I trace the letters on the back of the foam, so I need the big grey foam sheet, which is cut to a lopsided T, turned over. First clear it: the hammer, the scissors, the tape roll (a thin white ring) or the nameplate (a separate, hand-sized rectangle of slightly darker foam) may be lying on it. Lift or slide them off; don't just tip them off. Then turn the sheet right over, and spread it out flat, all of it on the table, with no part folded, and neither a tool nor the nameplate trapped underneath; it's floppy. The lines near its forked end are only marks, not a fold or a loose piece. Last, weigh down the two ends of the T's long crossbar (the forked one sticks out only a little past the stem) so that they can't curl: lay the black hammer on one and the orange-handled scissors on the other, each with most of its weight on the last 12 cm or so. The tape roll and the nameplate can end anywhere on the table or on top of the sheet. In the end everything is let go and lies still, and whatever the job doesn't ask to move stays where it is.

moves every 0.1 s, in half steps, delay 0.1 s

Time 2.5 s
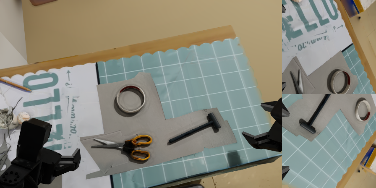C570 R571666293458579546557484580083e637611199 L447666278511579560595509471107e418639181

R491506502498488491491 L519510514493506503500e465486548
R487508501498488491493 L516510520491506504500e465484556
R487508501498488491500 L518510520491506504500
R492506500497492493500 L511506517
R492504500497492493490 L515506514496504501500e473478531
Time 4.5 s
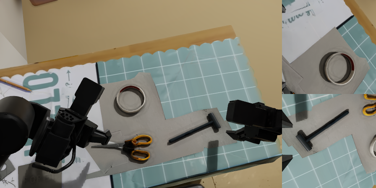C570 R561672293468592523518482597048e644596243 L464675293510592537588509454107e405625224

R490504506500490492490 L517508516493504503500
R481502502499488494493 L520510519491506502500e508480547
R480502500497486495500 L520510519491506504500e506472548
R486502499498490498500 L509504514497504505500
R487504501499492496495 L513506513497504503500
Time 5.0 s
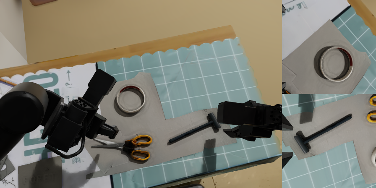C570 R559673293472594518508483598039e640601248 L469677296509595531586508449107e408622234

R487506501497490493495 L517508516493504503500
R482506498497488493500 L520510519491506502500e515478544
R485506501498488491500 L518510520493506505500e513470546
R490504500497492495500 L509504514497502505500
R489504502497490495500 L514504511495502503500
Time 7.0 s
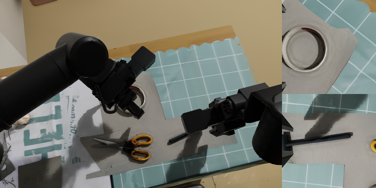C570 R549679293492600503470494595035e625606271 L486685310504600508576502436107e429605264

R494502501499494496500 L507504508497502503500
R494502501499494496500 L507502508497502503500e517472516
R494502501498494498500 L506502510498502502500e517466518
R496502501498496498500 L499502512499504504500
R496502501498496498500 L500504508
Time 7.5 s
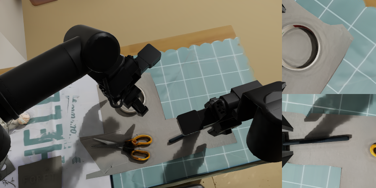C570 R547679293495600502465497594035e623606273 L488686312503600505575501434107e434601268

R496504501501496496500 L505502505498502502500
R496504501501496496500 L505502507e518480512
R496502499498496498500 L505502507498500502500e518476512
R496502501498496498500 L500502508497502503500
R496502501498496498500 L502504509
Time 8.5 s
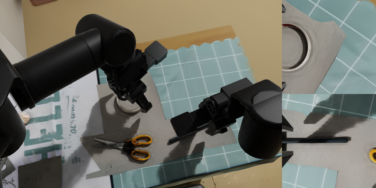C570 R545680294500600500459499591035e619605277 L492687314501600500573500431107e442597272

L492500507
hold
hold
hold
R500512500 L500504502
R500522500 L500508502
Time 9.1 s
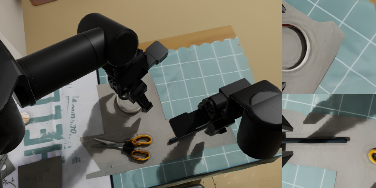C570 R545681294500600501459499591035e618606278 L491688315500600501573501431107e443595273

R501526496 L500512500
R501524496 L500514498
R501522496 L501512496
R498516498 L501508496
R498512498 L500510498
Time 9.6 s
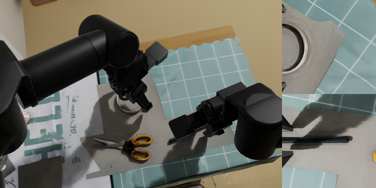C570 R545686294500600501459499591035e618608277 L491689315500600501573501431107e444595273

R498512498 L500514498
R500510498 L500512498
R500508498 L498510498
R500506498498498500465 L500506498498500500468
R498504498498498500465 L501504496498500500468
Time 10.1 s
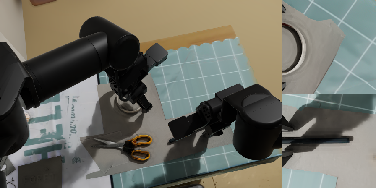C570 R545688294500600500458500591029e617609277 L491691315500600501573501431103e445596273

R500502498500500500478 L498502498498500500476
R500500498500500500492 L498502498500500500488
R500500498500500500492 L498502498500500500488
R498500498500500500492 L501502496498500500488
R498488498 L500490498
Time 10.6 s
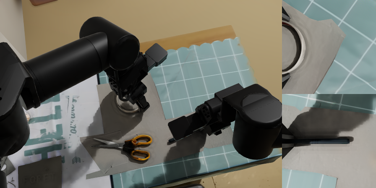C570 R545688294500600500458500591008e617609277 L491692315500600500573500431088e445596273

R500476498 L500476498
R499468504 L500468502
R499468504 L499466506
R499476504e505498497 L499474504
R499488504e505502495 L501486504e498482502
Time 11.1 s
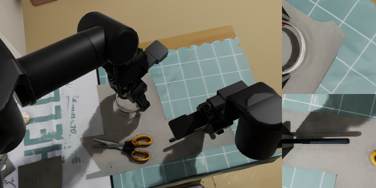C570 R545683293501600500458500591008e618607278 L491686314500600499573500431088e444594273

L499494504e500486502
L497498503
hold
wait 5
R502500511 L491500504
R501500523 L480500508
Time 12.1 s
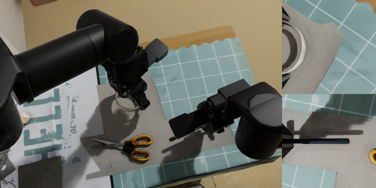C570 R545682294500600500458500591008e618607277 L491685315500600500573500431088e443592273

R503500533500504500492 L472500508
R502498535 L472500506
R503498533 L472500506500502500490
R503498533 L472498506
R503498533500504500492 L472498506
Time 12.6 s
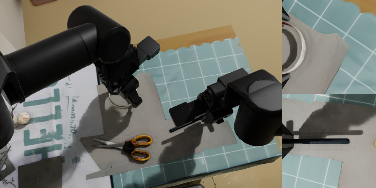C570 R545682300500600499459500591008e618606278 L485685317500600500572500430088e440591272

R503498533 L474500507
R499500533 L474500507
R499500533 L472500506500502500490
R499498533502502500492 L472500508
R501498533 L474500509e492484498
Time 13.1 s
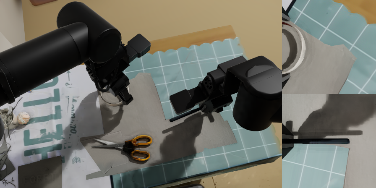C570 R546682308500600499461501592008e617606279 L479685319500600500571500430088e437590272

R499498533500502500492 L474500507e492486498
R499498534500504500492 L470498508
R499496534 L472500508
R501498533 L474500509500502500490
R501498533502502498492 L472500506
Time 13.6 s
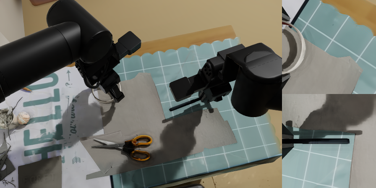C570 R546682315500600499462501593008e616605280 L472685321500600500571500429088e435587271

R501498533 L472500506
R499498533500502500492 L474500509
R501498533 L474500509
R499498533 L472500508
R499498533502502500492 L470500508500500500490
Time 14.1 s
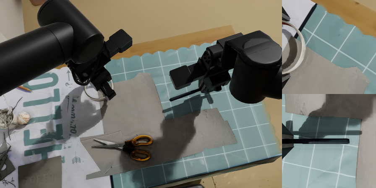C570 R547682323500600499463501593008e614605282 L466685323500600500570500428088e433586270

R499498533e489508504 L469500510
R499496533500504500492 L472500508
R499500531 L472498508
R499500531 L471498510500500500490
R501498533 L469500510
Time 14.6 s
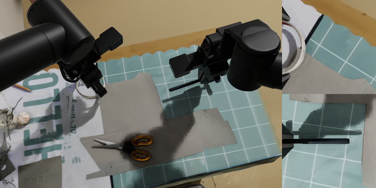C570 R547682330500600499465501594008e611606283 L460685325501600500569500428088e431585269

R501498533502502500492 L470500508
R501498533 L470500508500500502490
R499496533500504500492 L471500510
R499496533 L471500510e489508494
R499496533 L472498508e487508493
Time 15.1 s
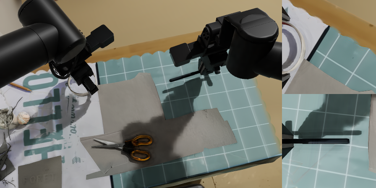C570 R547682338500600499467501594008e608605285 L453685327500600500568500427088e429584269

R499498531 L476502505500500498490
R499498533502502500492 L474502507
R499498533 L470502506
R501496533500504500492 L470500508
R501496533 L470498508
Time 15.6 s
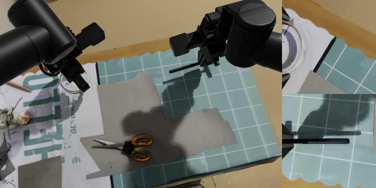C570 R547683345500600499468500595008e604605287 L447685329500600500567500426088e427585267

R499496533 L470498508500500500490
R499496533 L471500510
R499496533502502500492 L469500510
R499498531 L472500508
R500498529500502500492 L472502506500500502490
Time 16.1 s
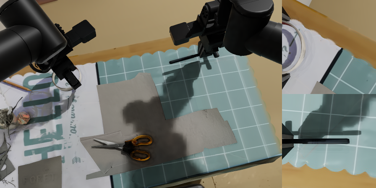C570 R548682352500600499469500595008e600605289 L441685331500600500567500426088e426585267

R500498527 L476502505
R499498524502502498492 L478502505
R500498520 L480502506
R499498516 L483502504
R501504515 L487506501
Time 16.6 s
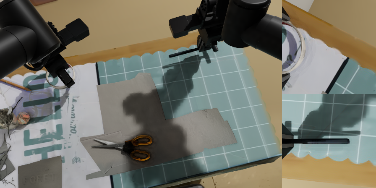C570 R548683358500600500471500596008e596605291 L436686332500600500566500425088e425585267

R499508512 L490510500
R500510510 L492512500
R500510508 L492512500
R501510506 L494512499
R501510504 L494512499
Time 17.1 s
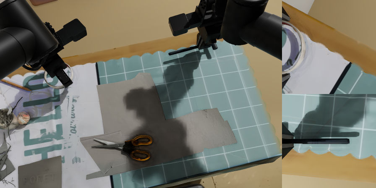C570 R548684360500600500471500596008e593605291 L434687333500600501567501425088e426586267

R501510504 L494510499
R501510504 L494510499
R501510506 L494510499
R499510504 L496510499
R499508504 L496508499
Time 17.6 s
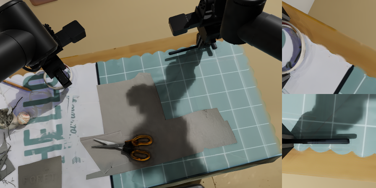C570 R548686361500600500471500596008e592606292 L433689333500600501567501425088e426588267

R500510502 L496510499
R500510500 L498512500
R500510498 L498512498
R500508500 L498508498
R500508500 L498508498
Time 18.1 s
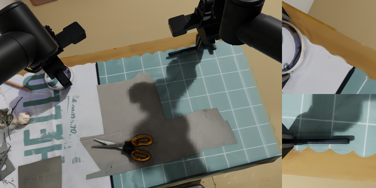C570 R548688362500600500471500596008e591607292 L433691333500600500567501425088e427589267

R500506500498502500526 L498506498500500500519
R500504500498502500526 L498504498500500500519
R500502500500500500521e499510496 L498502498498500500515
R500500500500500500506e501508496
R497502497 Le495508497
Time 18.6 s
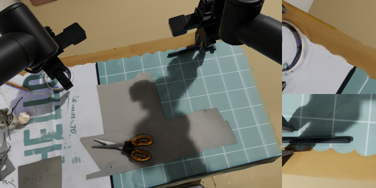C570 R548689362500600500471500596033e590608292 L433692333500600500567500425106e427589267

Le495508497
L503502497
hold
hold
hold
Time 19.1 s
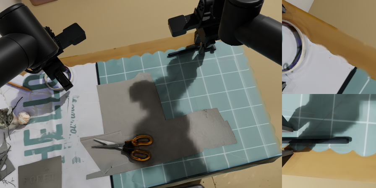C570 R548689362500600500471500596033e590608291 L433692333500600500567500425106e427590267

hold
hold
hold
R500488500 L500498500
R500476500
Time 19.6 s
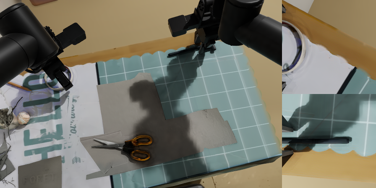C570 R548689362500600500472500596033e590608291 L433692333500600500567500425106e426590267

R502472502 L500498502
R502476492 L507492495502504500500
R502482482 L513486488502508500500
R503484478 L520482484500508498500
R503484476 L518482485500508500500
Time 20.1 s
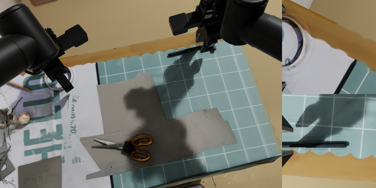C570 R548683359500600500472500596033e594606291 L435691331500600500564500423106e424589266

R504490474 L518486485500508500500
R502492472 L520488484500508500500
R503494470 L518490482500508500500
R502494472 L518490483500508500500
R504498472 L518492483500508500495
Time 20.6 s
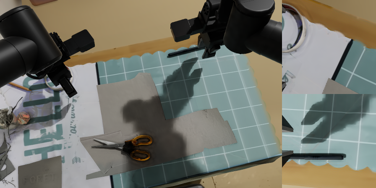C570 R548681352500600500472500596033e600606289 L440688326500600500558500419106e421585264

R504500472 L520494484500508500495
R503500470 L520496482500508500500
R502500472 L518496482502508500500
R504500472 L520496482500508500495
R504500472 L520494482500508498495
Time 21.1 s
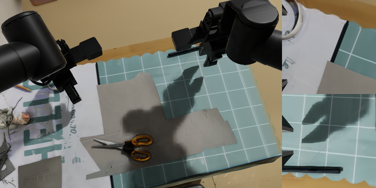C570 R549681345500600500472500596033e605606286 L444687322500600500552500415101e419584263

R503500470 L520494482500508500500e490504492
R502500472 L520496482500508500500
R504500472 L527500479500508498494
R504500470500502500500 L521500480500508500494
R503502470e516512485 L521498480500508500500
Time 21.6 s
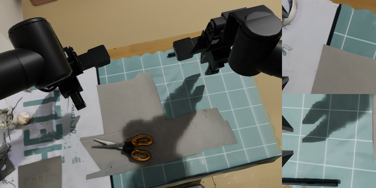C570 R550681338500600500472500596033e610606284 L450686317500600500546500411094e417584262

R502502472e514512485 L518496482500508500500
R503502470 L518494482500508500494
R504500470 L520496482500508500494
R503498470 L520496482500508500500
R502500472 L520496484500508500500
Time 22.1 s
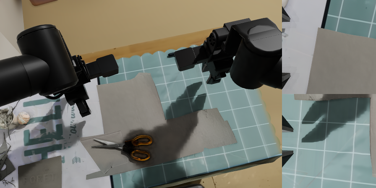C570 R550681331500600499473501596033e613608281 L455686312500600500539500408086e417583261

R504500470 L520494484500508500495
R505502468 L520496482500508500495
R505502468 L520496482500508500500
R503502470 L520496482500508500500
R504502470 L520494482502508500494
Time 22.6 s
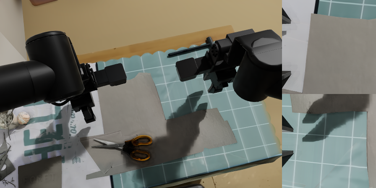C570 R551680324500600500473500596033e616608278 L459686307500600499533500406081e417582261

R504502470 L522494482502508500494
R505502468 L522496482500508498500
R503502470 L520496484500508498500e498508498
R503502470 L520496482500508500494
R505502468500502500500 L521498478498508500494
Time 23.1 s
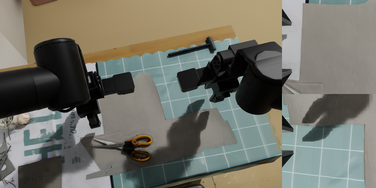C570 R551680316500600500473500596033e618608276 L464685302500600501526501404075e417582261

R505502468 L523498478500508500500
R503502468 L523498480500508500500
R503502468 L523498480500510500495
R505502468 L523498480500510500495
R505502468 L523498478500508500500
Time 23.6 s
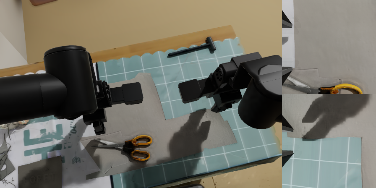C570 R552680309500600500474500597033e621609274 L469684297500600500519500402068e417583262

R504502470 L521498480500508500500
R503502470 L521498480500508500500
R503502468 L523498480500508500500
R503502466 L523498478498510500500
R505502468 L521498478498510500500
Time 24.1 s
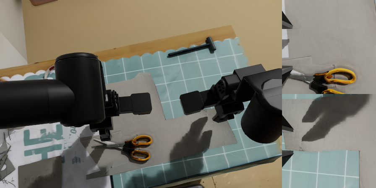C570 R553680302500600500474500597033e622609272 L474684293500600500513500401066e419583263

R504502470e507512485 L521498480500508500500
R505502468e505514485 L521498480500508500500
R503502466 L523498478500510500500
R503500470 L521500480500508500500
R502502480 L513500487
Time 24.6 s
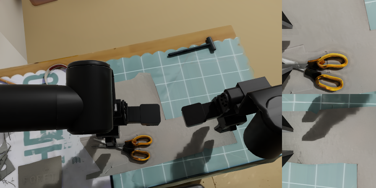C570 R553680295500600500474500597033e624611270 L479683288500600500505500400066e421583264

R504502480 L513500488500504500500
R505500479 L515498487500506500500
R503500476 L518498485500508500500
R502502480 L513498487500506500500
R502502482 L513500487
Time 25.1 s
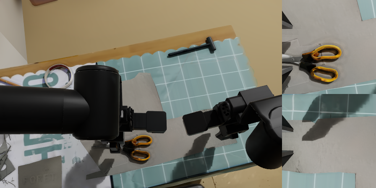C570 R554680290500600500474500597033e624611269 L482683285500600500501500400066e423584265

R504500482e502512490 L513500488500504500500
R503500484500502500500e503514488 L510500490e513486507
R501504484 L508500492500504500500e511484506
R501500488 L505498497
R499500485 L507498495500504500500
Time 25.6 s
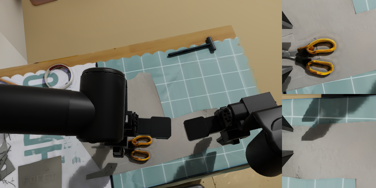C570 R554681287500600500475500597033e625613267 L485683282500600500498500400066e424583266

R501500486 L508498493
R501500488 L508498493500504500500
R503500488 L508500493
R503500488e502512490 L508500493500504500500
R503500488e501512488 L508500492e511490506
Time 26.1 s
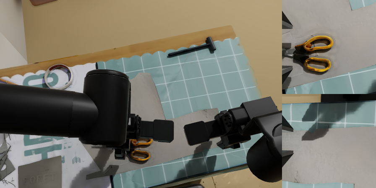C570 R554680285500600500475500597033e625613266 L486682281500600500496500400066e426582267

R501504486 L508500492500504500500e511488506
R500502490 L505498495
R501500488 L505498495500504500500
R501500486 L508498493
R500500490 L505500497
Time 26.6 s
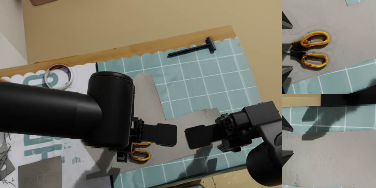C570 R554681282500600500475500597033e625615265 L488682279501600500493500400066e427581268

R501500494
hold
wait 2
L501510496
L499520494500498502500
L499524494500496502500
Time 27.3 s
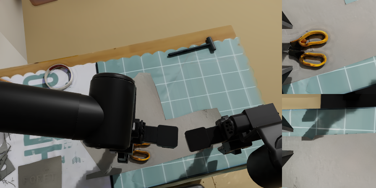C570 R555681281500600500475500597033e625615265 L489683279500600500493500400066e428582268

L499522494
L497520495500496500500
L497516497
L496514499
L498510502
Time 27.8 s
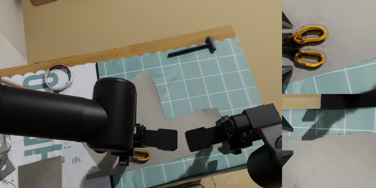C570 R555681281500600500475500597033e625615265 L489688277500600500495500400066e428586268

L500508500
L500504500500500500460
L500502502500500500460
L500502502500500500460
L498502502500500500460
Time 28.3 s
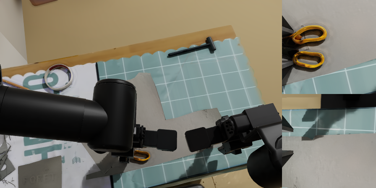C570 R555681281500600500475500597033e625615265 L489689277500600500495500400049e428587268

L498500502500500500460
L500500502500500500460
L500488500
L498476500
L500468502
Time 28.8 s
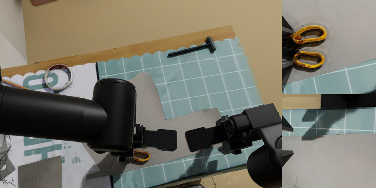C570 R555681281500600500475500597033e625615265 L488688277500600500495500400049e428586268

L501468504
L502476502
L500486502
L500494502
hold
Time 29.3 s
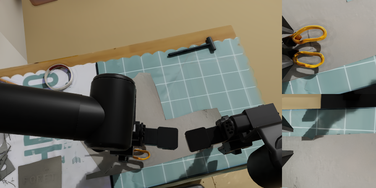C570 R555681281500600500475500597033e625615265 L488683277500600500495500400049e427583268

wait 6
L489500504500492500490
L478500507500484500490
L473502510500480500490
L473502510500480500490
L473502510500482500490
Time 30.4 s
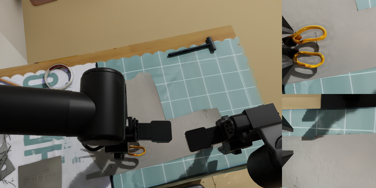C570 R555681281500600500475500597033e625615265 L484683279500600500506500400049e424583266

L475502511498482500490e484490490
L473502510498480500490e486488491
L470500514502480500490
L471502512502480500490
L473502512500482500490
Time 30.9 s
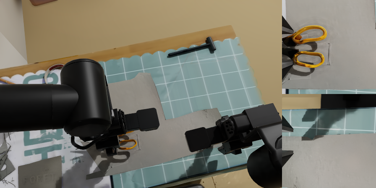C570 R555681281500600500475500597033e625615265 L477683282500600500522500402049e419583263

L473502510498482500490
L475502511500480500490
L473502510500480500490
L473502510500482500490
L473502512500482500490e488494489
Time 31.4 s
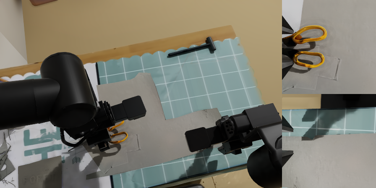C570 R555681281500600500475500597033e625615265 L471682284500600500538500407049e414583259

L473504510500482500490e490492492
L469502512500480502490
L471502512500480500490
L470502514500480500490
L473502510500480500490
